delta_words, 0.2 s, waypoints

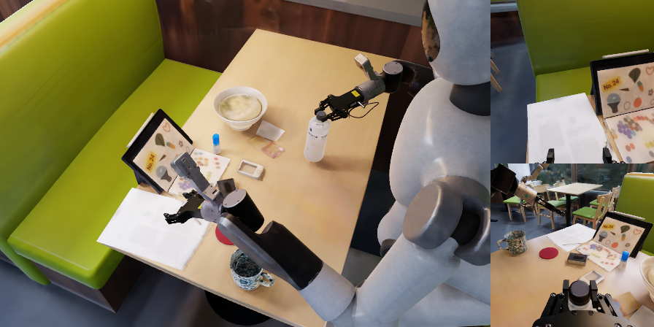R 234 774 860, -88 17 -45, -46 0 89, 28. L -175 827 562, -68 57 46, 55 -1 83, 69. Camera 987, 0 76 65, 100 0 0

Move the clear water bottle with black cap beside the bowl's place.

R up 2 away 1 tipaway 0 close 28
